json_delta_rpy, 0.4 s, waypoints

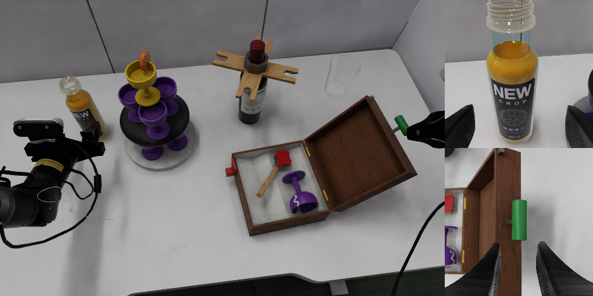R 292 -366 225, 48 20 -85, 11 -98 -17, 26. L 438 259 117, 92 -10 -38, -10 -99 2, 71. Camera 17 1 694, 51 -5 -86, -10 -99 0

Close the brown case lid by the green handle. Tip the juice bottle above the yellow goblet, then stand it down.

{"right": {"position": {"x": 0.2, "y": -0.1, "z": -0.1}}, "left": {"position": {"x": 15.8, "y": 4.9, "z": -6.6}, "rotation": {"roll": 0.8, "pitch": -2.2, "yaw": 0.0}, "grip": 0.74}}
